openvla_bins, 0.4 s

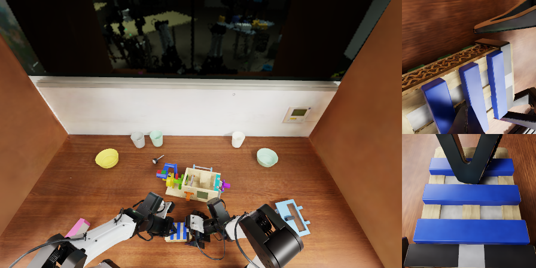R -56 423 784, -83 40 38, -4 -73 68, 93. L -112 407 761, 59 54 60, 80 -30 -52, 0. Camera 886, 3 -69 -73

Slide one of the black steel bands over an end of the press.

127 128 128 129 128 129 255 128 128 128 128 129 127 0
